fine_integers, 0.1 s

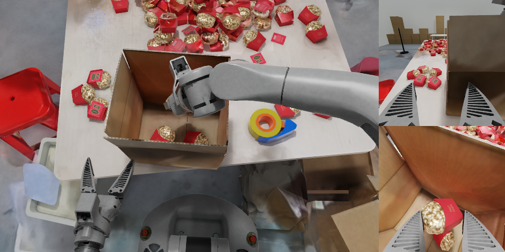R 541 66 226, 39 17 -91, 42 -91 1, 92. L 345 270 193, 94 2 -35, 2 -100 -1, 119. Camera 168 11 979, 36 4 -93, 4 -100 -2
54146,6615,22558,-29158,-6507,-6532,9243,34540,26982,19328,-25622,-112,-17826,11919

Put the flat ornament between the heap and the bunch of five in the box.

54362,7507,18587,-29324,-6387,-6005,5188,34540,26982,19328,-25622,-112,-17826,11919
